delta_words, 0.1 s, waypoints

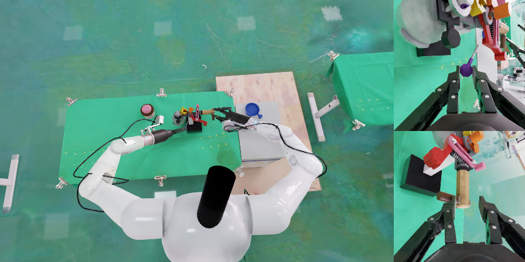R 113 1183 490, -74 48 48, -5 -74 67, 39. L -77 1215 394, 70 59 41, 65 -76 0, 21. Camera 1415, 0 95 30, 100 0 0

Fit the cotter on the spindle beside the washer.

R left 6 down 6 near 6 ccw 1 L left 28 up 24 away 6 tipnear 10 ccw 15 tipright 11 close 21
